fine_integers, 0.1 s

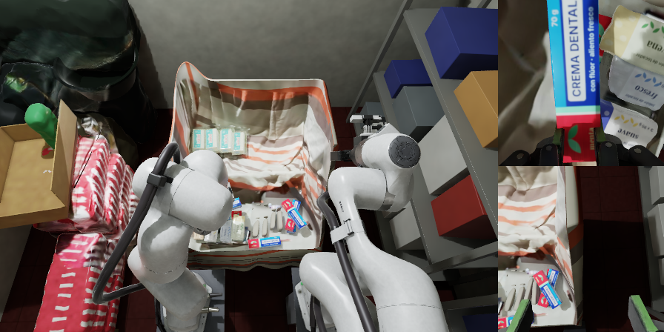R 349 -313 407, 48 -2 -87, -1 -100 2, 91. L 328 158 -5, 6 -16 -99, -95 -32 0, 30. Camera -135 39 1240, 48 -3 -88, -3 -100 1
34895,-31267,40708,30188,9,7808,9058,32775,15784,-535,24625,-17754,2168,2956

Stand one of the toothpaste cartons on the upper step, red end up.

34896,-31267,40710,30188,9,7808,9059,32091,15814,943,24807,-17656,2222,25
